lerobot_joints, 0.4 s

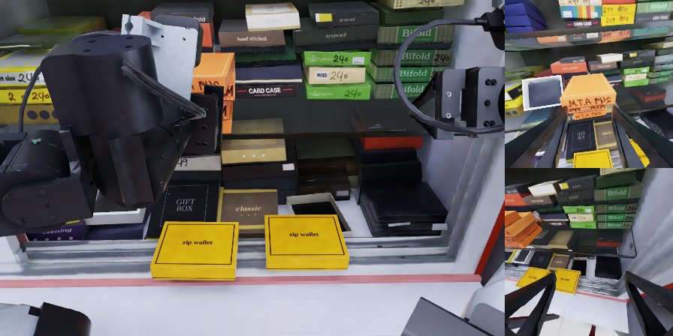R joints -39 38 65 -66 -48 -27, 196 -231 320, 87 25 -43, 24 -97 -8, 98. L joints -74 40 37 5 -72 7, 206 89 335, 100 -5 1, -5 -100 -9, 62. Camera -228 -9 495, 85 3 -52, 4 -100 -1
{"right_j1.pos": -39.3, "right_j2.pos": 38.5, "right_j3.pos": 64.6, "right_j4.pos": -65.8, "right_j5.pos": -47.8, "right_j6.pos": -26.8, "right_grip.pos": 99, "left_j1.pos": -74.4, "left_j2.pos": 39.7, "left_j3.pos": 37.0, "left_j4.pos": 4.9, "left_j5.pos": -71.7, "left_j6.pos": 6.9, "left_grip.pos": 63}

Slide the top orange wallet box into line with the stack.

{"right_j1.pos": -39.3, "right_j2.pos": 38.5, "right_j3.pos": 64.6, "right_j4.pos": -65.8, "right_j5.pos": -47.8, "right_j6.pos": -26.8, "right_grip.pos": 99, "left_j1.pos": -65.7, "left_j2.pos": 45.6, "left_j3.pos": 39.5, "left_j4.pos": 8.2, "left_j5.pos": -65.7, "left_j6.pos": 0.5, "left_grip.pos": 63}
